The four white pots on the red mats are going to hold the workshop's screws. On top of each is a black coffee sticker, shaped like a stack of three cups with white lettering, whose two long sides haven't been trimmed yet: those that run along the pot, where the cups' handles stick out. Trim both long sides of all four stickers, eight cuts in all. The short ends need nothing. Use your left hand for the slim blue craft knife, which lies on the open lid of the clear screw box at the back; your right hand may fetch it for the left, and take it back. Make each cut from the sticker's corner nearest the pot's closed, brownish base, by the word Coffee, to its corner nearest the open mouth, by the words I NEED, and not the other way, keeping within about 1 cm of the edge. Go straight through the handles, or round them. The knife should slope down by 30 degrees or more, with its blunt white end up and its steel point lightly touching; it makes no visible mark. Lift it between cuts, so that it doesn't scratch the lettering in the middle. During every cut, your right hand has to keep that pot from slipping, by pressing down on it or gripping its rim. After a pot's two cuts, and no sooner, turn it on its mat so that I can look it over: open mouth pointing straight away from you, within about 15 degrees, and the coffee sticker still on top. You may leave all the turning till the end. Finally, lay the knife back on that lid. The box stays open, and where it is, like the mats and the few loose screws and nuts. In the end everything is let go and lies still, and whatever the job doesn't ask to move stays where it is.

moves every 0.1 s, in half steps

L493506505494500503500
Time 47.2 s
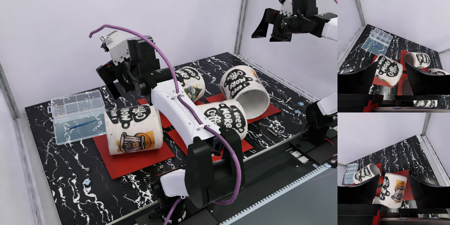C537 R590616529455538581588533533086 L462614447448529580575470559086

L486510508486502504500
L475518516475502509500
L466520520466504513500
L456516526460508519500
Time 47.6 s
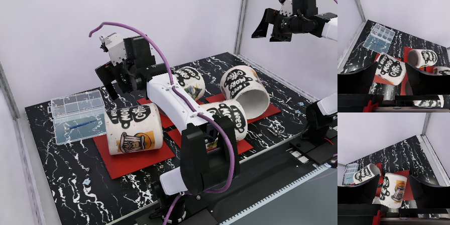C537 R590616529455538581588533533086 L460619449449538578576477561086

L450512525458508523500
L445514522454510525500
L443510521453512527500
L440512522453516527500
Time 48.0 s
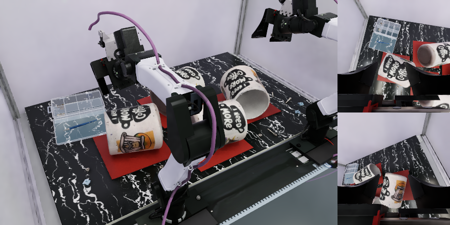C537 R590616529455538581588533533086 L453626455451553569581500559086

L438518521452518526500
L438520521451520523500
L440520522451520523500
L440520522453522524489
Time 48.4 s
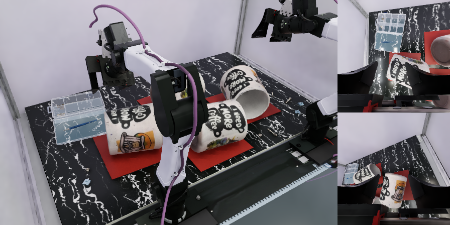C537 R590616529455538581588533533086 L445632460452565559586520548084

L439522519453524524489
L438524518452526522482
L437522520453528520489
L437524520453530520483
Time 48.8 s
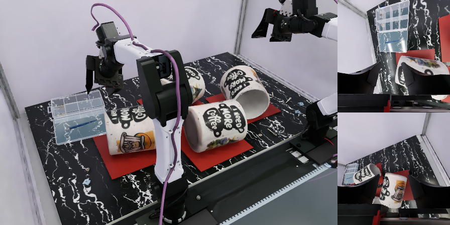C537 R590616529455538581588533533086 L437639465454574549589536530064

L439528519454530518490
L441530516452532517483
L441530516453534515490
L443532512453534515483
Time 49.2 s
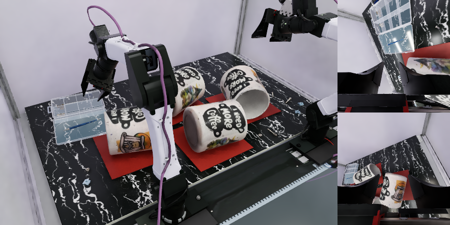C537 R590616529455538581588533533086 L430645470456580540589544509046

L445534509454536514490
L446536507452536513484
L448536508453538511490
L449538506453538511491
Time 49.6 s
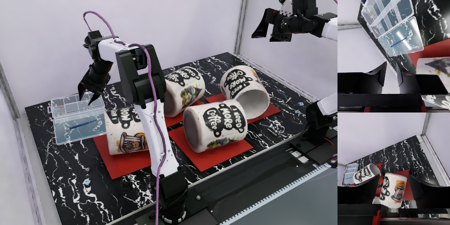C537 R590616529455538581588533533086 L422654474458586528586548481028

L451540503454540509500
L454540500454540509500
L454540500455540507500
L458538498453542506500
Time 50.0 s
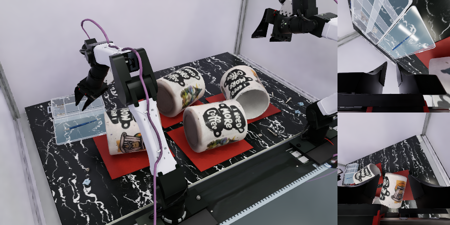C537 R590616529455538581588533533086 L416662477460590518578544456026

L461538497454542505500
L466538491452542504500
L473536487453540502500
L479522484463530501500
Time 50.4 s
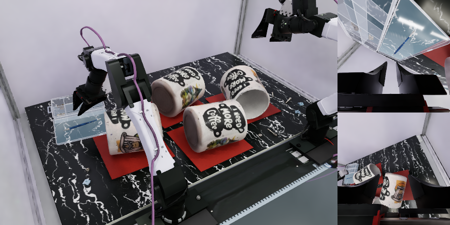C537 R590616529455538581588533533086 L412670478462592509567534434026

L485518482466528500500
L488512480468526501500
L489512483470526500500
L491510484475520500500
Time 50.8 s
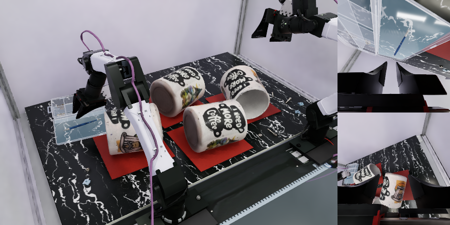C537 R590616529455538581588533533086 L411673478462593502558526423026

L493512483476518498500
L495510484476518498500
L495510484473518499500
L498512483471520498500
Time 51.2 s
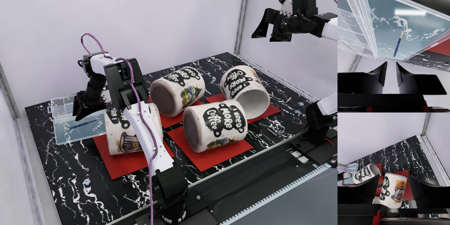C537 R590616529455538581588533533086 L411675477463593498553520417026

L500508484476516498500
L502502483480512498500
L500496487487506500500
L500492488491504500500
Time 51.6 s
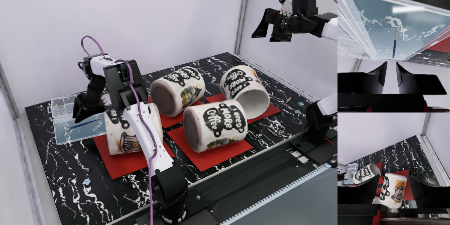C537 R590616529455538581588533533086 L410677476463593494548513414026

L500492488491502500500
L501494489491502500500
L500494491494502499500
L501500494
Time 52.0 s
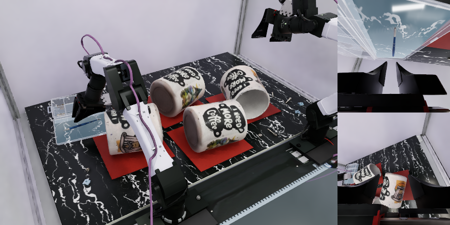C537 R590616529455538581588533533086 L410676475463593492548512413026

L501502494
hold
hold
hold
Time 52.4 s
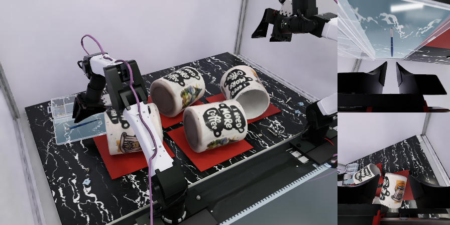C537 R590616529455538581588533533086 L410676475464593491547510412026

hold
L501510503
L504522505
L504532505501502498500
L506542506
L505544503
L504540505
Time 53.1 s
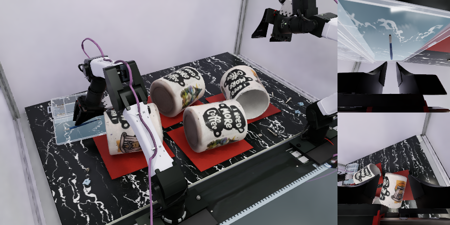C537 R590616529455538581588533533086 L411680475464593490547509412026

L503534504
L502530505
L503526504
L504526502
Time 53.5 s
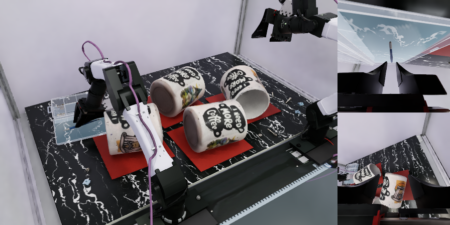C537 R590616529455538581588533533086 L410682475464593491547510412026

L504522500
L504518502
L504516502501500498473
L504516502501500498473
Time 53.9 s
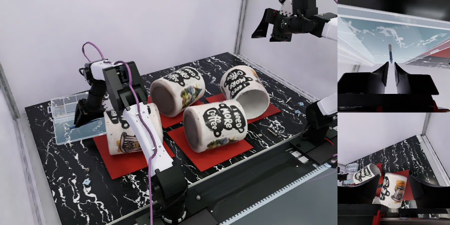C537 R590616529455538581588533533086 L410683475463593491547510412008

L504514502501500498484
L504514500
L505514498
L505514498
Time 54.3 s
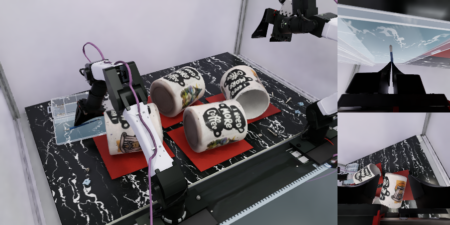C537 R590616529455538581588533533086 L410683475462592490547510412000

L505500498
L508488502
L510470503503500495500
L510452503503500495500
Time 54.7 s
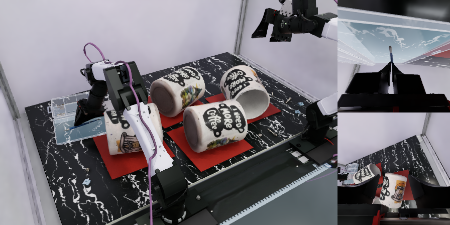C537 R590616529455538581588533533086 L410683475462592490546510412000

L509452505503500495500
L504456505
L503466499
L502474496
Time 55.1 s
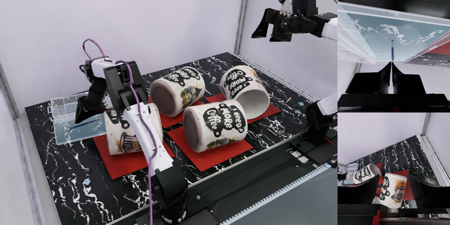C537 R590616529455538581588533533086 L411680476464593491546510412000

L499474497
L498472499
L497474501
L498478504
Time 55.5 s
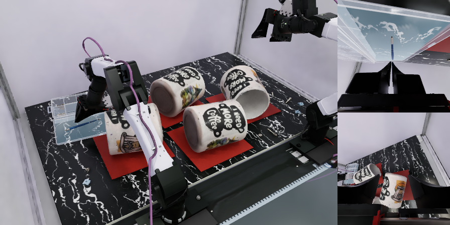C537 R590616529455538581588533533086 L411679476464593491546510412000

L499486502
L500490500
L498492499
L499492502
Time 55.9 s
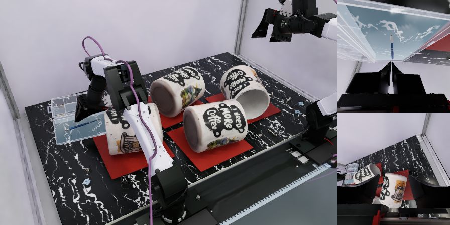C537 R590616529455538581588533533086 L411678476464593491546509412000

L497492501
L498492504
L497492501
L499492502
L499492502
L499494502
L500494500
L498492499
L500496500507500492526
L502498501511502483526
L503500504516502475522
L499500502519502469500
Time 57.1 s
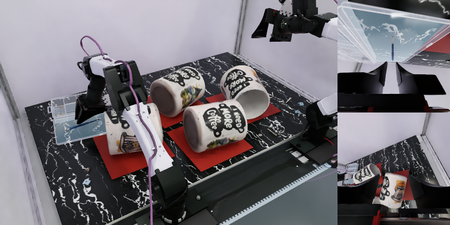C537 R590616529455538581588533533086 L412678476470595495547510413025

L497506501515504476500
L501518498508504481500
L509528500502506488500
L511532501500506491500
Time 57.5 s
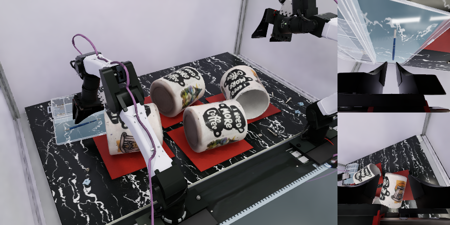C537 R590616529455538581588533533086 L411678476476597500549512413025

L509532500499506493500
L507534499498504495500
L503530504
L503528504
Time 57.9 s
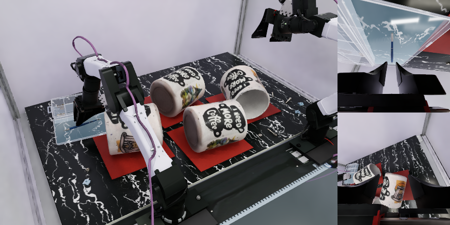C537 R590616529455538581588533533086 L411680476477597499549511413025

L503530504
L504530502
L504526502
L504524502
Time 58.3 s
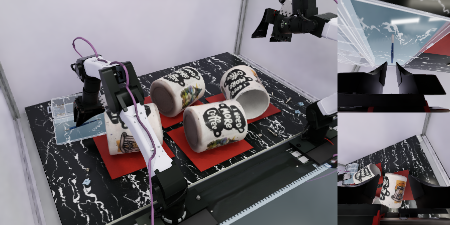C537 R590616529455538581588533533086 L411681476477597499549511413025

L504524502
L504520502
L504520502
L504520502
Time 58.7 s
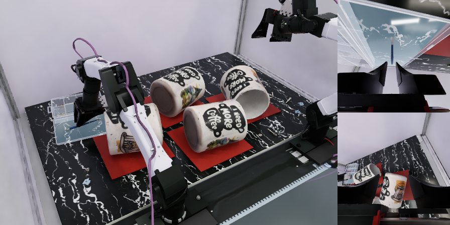C537 R590616529455538581588533533086 L411682476478597500548511413025

L502516501
L500510500
L500510500
L501510498
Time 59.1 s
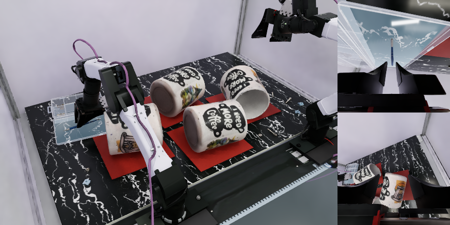C537 R590616529455538581588533533085 L412683476478598500547511413025

L499508497
L500508496
L499508497
L499508497
L499506497
L499506497
L499506497
L501506498
L499506497
L499504497
hold
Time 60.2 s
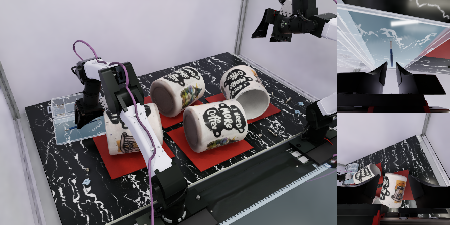C537 R590616529455538581588533533085 L412684476479598500547510412025

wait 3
L500502500
L500506500
L500506500
L500506500
L500506500500500500474
L500506500500500500474
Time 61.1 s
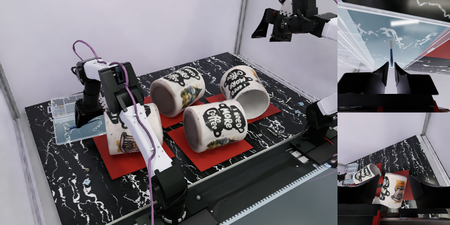C537 R590616529455538581588533533085 L412684476479598500547510412011

L500506500500500500484
L500506500500500500493
L500504500500500500493
L501504498500500500493
L500494500502500501493
L499486502504500502493
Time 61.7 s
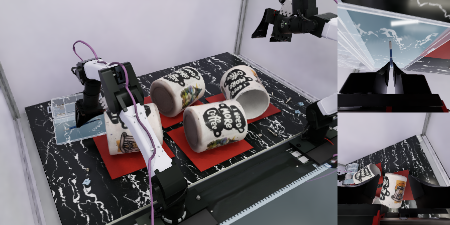C537 R590616529455538581588533533085 L412684476479598500547510412007

L498472504507500504493
L496458507508500507493
L495444509511500508493
L494430511513500509493
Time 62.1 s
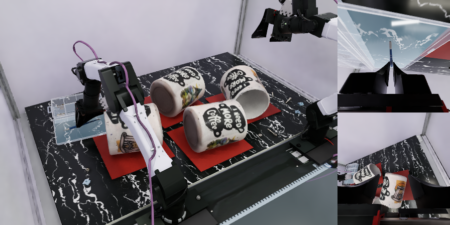C537 R590616529455538581588533533085 L412684476478598501547511413007

L494430511513500509493
L494430511511500508493
L494434511511500508493
L494436511510500507493
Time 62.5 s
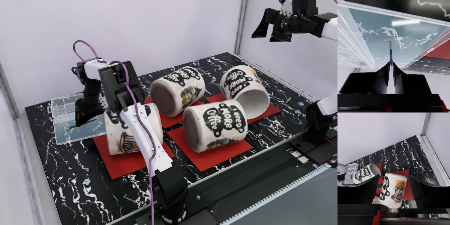C537 R590616529455538581588533533085 L412683476478597501547512413007

L494436511510500507493
L494436511510500507493
L494438511510500507493
L495448509508500507493
L497468505505500503493
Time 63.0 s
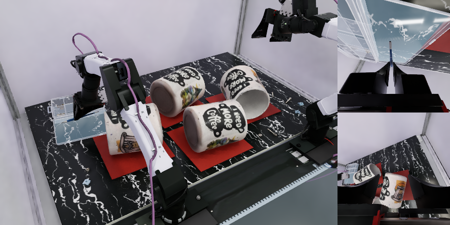C537 R590616529455538581588533533085 L411676477475597506547517413007

L500494500
L504516497
L505522496
L502520496
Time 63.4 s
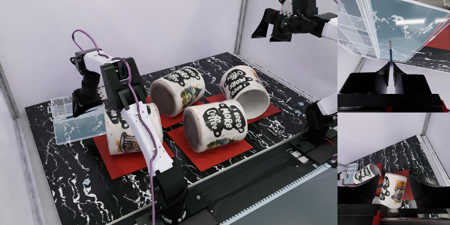C537 R590616529455538581588533533085 L411673478474596507547519414007

L501520498
L501520498
L501518498
L501518498
L501518498
L501518498
L501514498
L500508500
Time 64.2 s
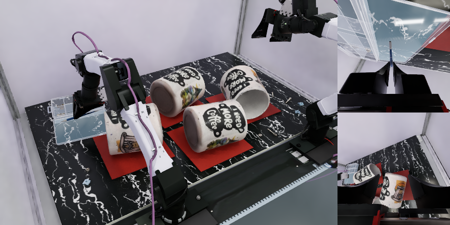C537 R590616529455538581588533533085 L411675477475597506547517413007

hold
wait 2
R491502500496496498500 L508494507507496499493
R484506500493492496500 L514486512513492500493
R470510502488486493500 L525472521523486499493
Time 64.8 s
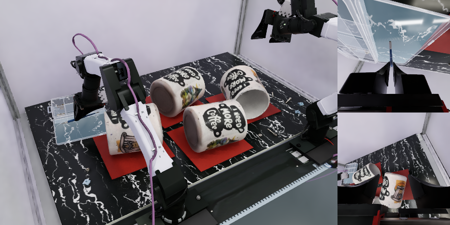C537 R590617529456539581589533533085 L411677477476597505547517413007

R457506499486480492500 L533448532535482499493
R443494496486474492500 L539416546548476499493
R437490495484470491500 L545392559559474500493
R436494492484470491500 L553384570564472499493
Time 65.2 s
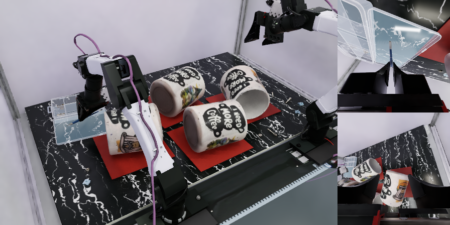C537 R582621531451550571587532538085 L416675478478596515558525422007

R436500492482468490500 L561392572566472495493
R436504488482468490500 L563404573568474489493
R436502488482468490500 L563412568567474486493
R436500488482470490500 L561410567566476484493
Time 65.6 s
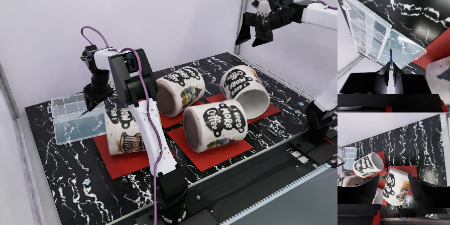C537 R573624531446560559584531545085 L425668484480592534568538438007

R437500486483470493500 L562404570569478483493
R439502487483470493483 L565400574570480481493
R438504484483470493483 L566398575571484479493
R438504484483470493474 L568394576570486476493
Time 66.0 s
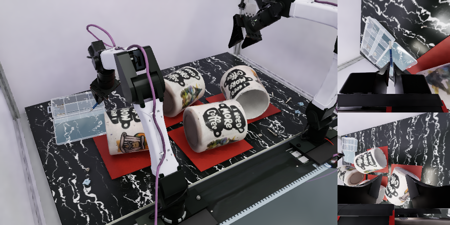C537 R566626532443567548580532551069 L432663488484585550577543453007

R436504483482470495486 L571394575571488475493
R437504482484470496477 L573392571569490474493
R439504483484470496486 L575390571570494472493
R437504482484470496476 L576386569571496470493
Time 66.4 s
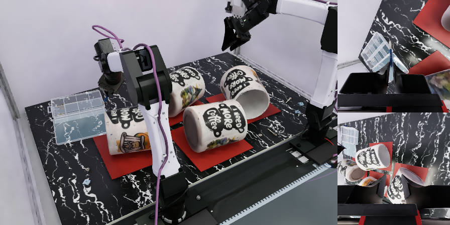C537 R556629532441573533574534558041 L442657495491571569586541470007

R435504481485470499485 L576382569571500470493
R435504481485470499475 L581380565570502468493
R436506479485470499485 L582376563570506468493
R434506480486470501475 L586374560568510467493
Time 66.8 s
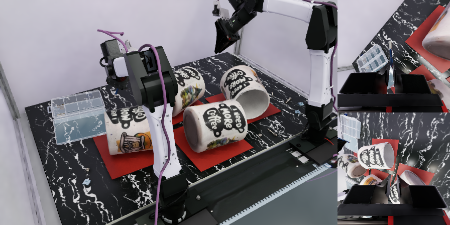C537 R546632532439576522568536564011 L452652501499555583593532480007

R435508478486470501485 L588372555568512467493
R435510476486470501492 L590370551567516466493
R435508478487470502500 L594372544567518466493
R433508477488470505500 L598372537563522464493
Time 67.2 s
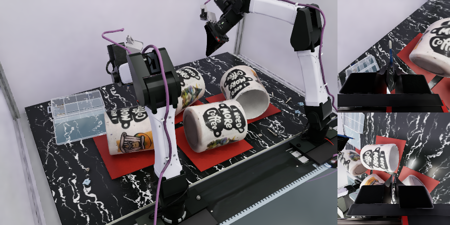C537 R538635532438577512562539568000 L461647505508539592596521482007

R434510475488470505500 L602376530561524463493
R436512475488470505500 L599382522556526464493
R444510474490472506500 L593390514549526468493
R454508472491476504500 L582400508545524472493
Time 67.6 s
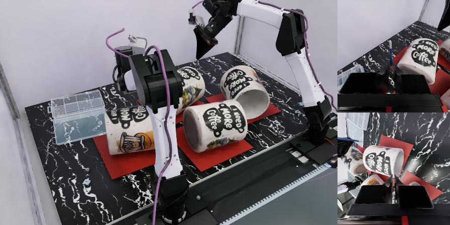C537 R527639532436577501553543574000 L474641509522518596597504476007

R464504474491480504500 L570414502536522476493
R469498477493482505500 L562428499529520480493
R474498477494484506500 L554440497525518484493
R478498477494486506500 L548450496521516486493
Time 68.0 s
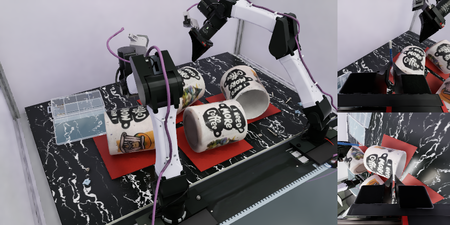C537 R523641531436576497549544575000 L479636509529508595596497471007

R480498478494486506500 L545460497518514487493
R477496479494486506500 L543466496516512488493
R477496480494486506500 L542470498515512490493
R479496480495488504500 L538474498512512491493
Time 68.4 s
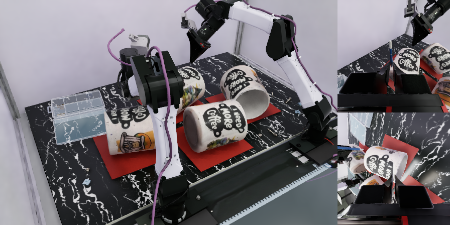C537 R521642531435576495546545576000 L483635508533503594594492467007

R486496476495488504500 L530474500513510493493
R490492476495490504500 L525474500511506497493
R493488480495492504500 L521476500510506499493
R493490480495492504500 L521476500510504499493
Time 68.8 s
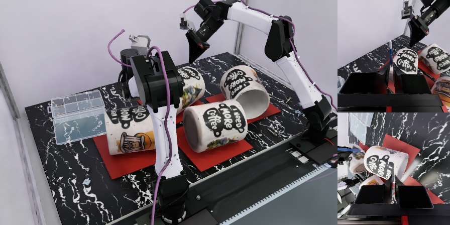C537 R520643531435576493545545577000 L484635508535501594593490465007

R494490481495492504500 L518476501510504499493
R493490480495492504500 L518476501512504500493
R493490483496494503500 L515476501509504500493
R495490488 L509482500508502502493
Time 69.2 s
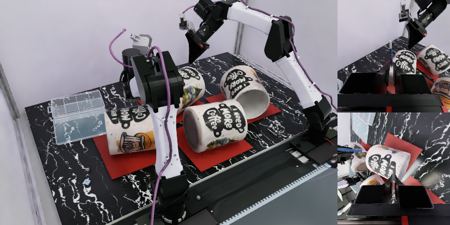C537 R520642529434575491543547577000 L486633508537498593593491463007

R497494494 L504488500
L500492500
R502506501 L501496498
R501506503
